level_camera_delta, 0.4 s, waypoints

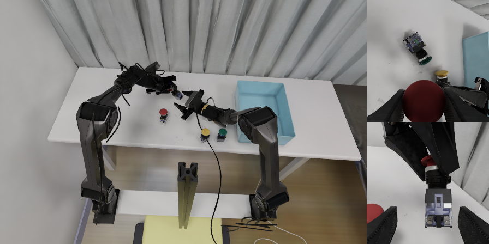R -2 793 622, -80 17 58, 55 -21 81, 63. L -44 758 652, 63 71 31, 76 -65 -7, 36. Camera 922, 1 85 53, 100 -1 0

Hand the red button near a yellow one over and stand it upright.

R558512483469530489501 L498497495498502499476
